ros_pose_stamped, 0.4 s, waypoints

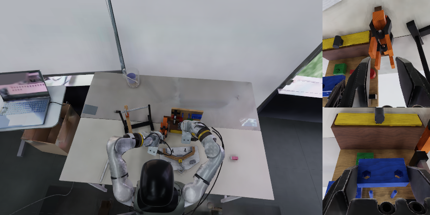R 382 -139 153, 48 -2 -88, 6 100 1, 56. L 312 5 150, 48 -16 -86, 33 94 1, 28. Camera -90 -17 1136, 51 2 -86, 4 -100 0
right_pose: {position: {x: 0.3825, y: -0.1387, z: 0.1529}, orientation: {x: 0.031, y: 0.968, z: -0.003, w: 0.247}}
right_gripper: {position: 0.0558}
left_pose: {position: {x: 0.3117, y: 0.0052, z: 0.1502}, orientation: {x: 0.162, y: 0.951, z: -0.040, w: 0.259}}
left_gripper: {position: 0.0284}

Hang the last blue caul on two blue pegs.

right_pose: {position: {x: 0.4000, y: -0.1373, z: 0.1620}, orientation: {x: 0.041, y: 0.966, z: 0.005, w: 0.256}}
right_gripper: {position: 0.0145}
left_pose: {position: {x: 0.3118, y: 0.0051, z: 0.1503}, orientation: {x: 0.161, y: 0.951, z: -0.040, w: 0.259}}
left_gripper: {position: 0.0281}
